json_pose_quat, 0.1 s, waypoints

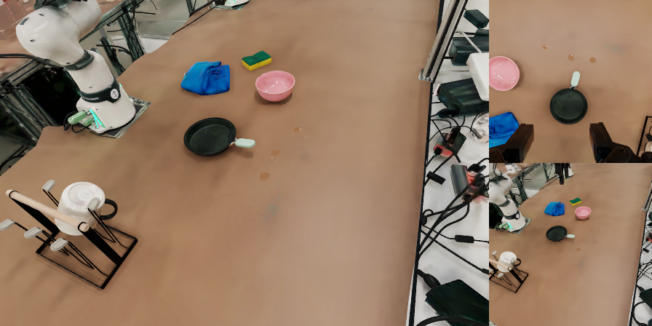R 523 27 427, -6 -4 -100, 15 -99 3, 63. Camera 839 -532 641, -35 56 -75, 91 41 -12
{"arm": {"position": [0.523, 0.027, 0.427], "rotation": [0.017, 0.996, 0.077, -0.030], "gripper": 0.063}}

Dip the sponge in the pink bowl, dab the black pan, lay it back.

{"arm": {"position": [0.510, 0.047, 0.414], "rotation": [0.015, 0.998, 0.058, -0.021]}}
